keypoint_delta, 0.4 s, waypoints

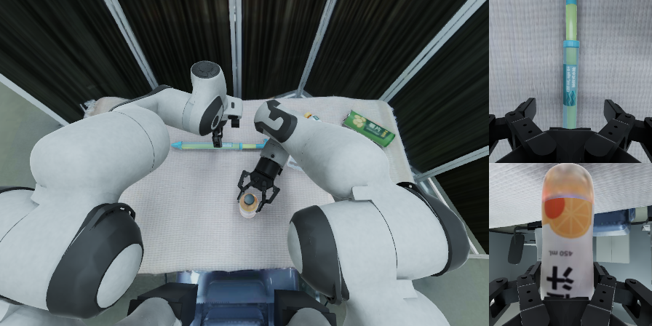R 15 717 139, -47 28 -84, 87 0 -49, 57. L -94 737 404, 0 100 0, -2 0 -100, 85. Camera 848, 0 93 37, 100 0 0

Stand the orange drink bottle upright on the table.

R500506500534499480465499518 L500499500500501500501501500
